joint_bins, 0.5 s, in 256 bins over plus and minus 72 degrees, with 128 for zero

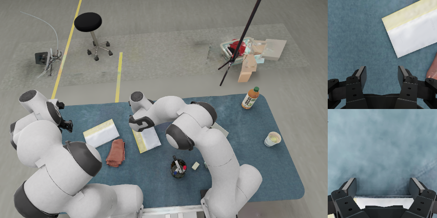R joints 36 42 2 -103 -7 152 -21, 544 164 12, 13 5 -99, 33 -94 0, 74. L joints 2 -8 36 -135 6 128 -13, 381 550 234, 0 -1 -100, 3 -100 0, 45. Camera -108 28 1192, 52 -2 -85, -7 -100 -2

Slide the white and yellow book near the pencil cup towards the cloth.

130 125 126 123 127 130 134 222 128 128 128 128 128 128 128 137
